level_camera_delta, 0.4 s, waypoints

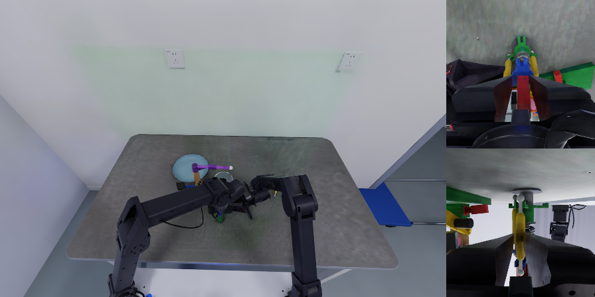R 24 786 393, -92 24 -29, 30 0 -95, 10. L -11 739 368, -1 95 30, -100 0 -2, 21. Camera 849, 0 71 70, 100 0 0

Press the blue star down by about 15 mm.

R495500498499500500493 L501502499499500500501
